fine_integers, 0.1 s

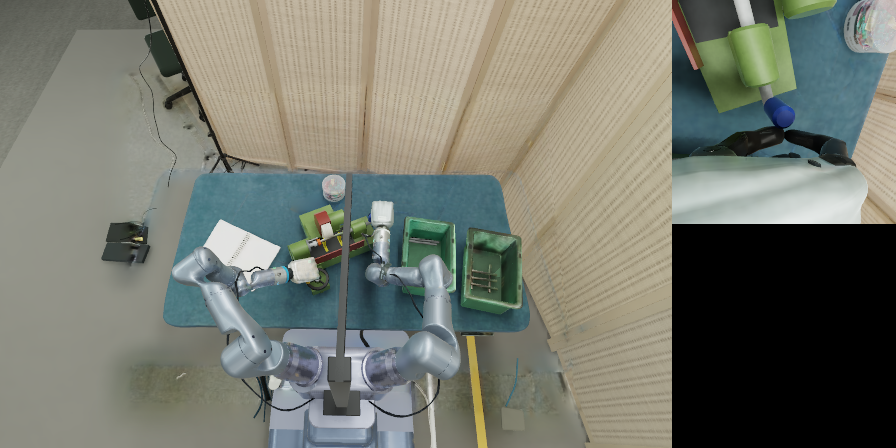R 571 -118 162, 34 6 -94, 92 19 35, 0, tips 2 108 95, -19 116 128, -26 79 87, -42 75 79, -59 69 78. L 330 140 95, 6 6 -100, 16 -99 -5, 17, tips 1 94 114, 21 114 143, 30 69 105, 44 68 91, 58 62 77. Camera -152 -7 1407, 48 3 -88, 3 -100 -2
57097,-11755,16173,18163,22355,3886,0,226,10770,9486,-1924,11581,12791,-2598,7860,8683,-4161,7450,7872,-5889,6896,7761,32965,13960,9522,-30738,-2461,-926,1679,136,9378,11356,2084,11388,14297,2968,6863,10525,4402,6803,9091,5809,6208,7654

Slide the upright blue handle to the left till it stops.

56988,-10926,16173,17985,22632,4005,0,221,10768,9505,-1917,11529,12769,-2598,7860,8683,-4160,7450,7872,-5889,6896,7761,33253,14063,9524,-30691,-2479,-1022,0,139,9369,11371,2084,11390,14297,2966,6862,10519,4402,6803,9090,5808,6209,7650
